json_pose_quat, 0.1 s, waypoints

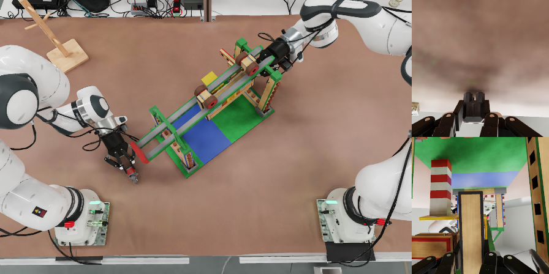R 494 -158 205, -59 76 -25, -79 -61 0, 32. L 156 345 27, -72 -39 -57, 47 -88 0, 30. Camera -87 15 1036, 35 1 -94, -1 -100 -1
{"right": {"position": [0.494, -0.158, 0.205], "rotation": [0.269, -0.710, 0.348, 0.550], "gripper": 0.032}, "left": {"position": [0.156, 0.345, 0.027], "rotation": [0.113, 0.860, 0.215, -0.448], "gripper": 0.030}}

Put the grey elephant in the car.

{"right": {"position": [0.495, -0.158, 0.205], "rotation": [0.270, -0.710, 0.350, 0.549], "gripper": 0.000}, "left": {"position": [0.157, 0.345, 0.037], "rotation": [0.113, 0.861, 0.214, -0.448], "gripper": 0.000}}
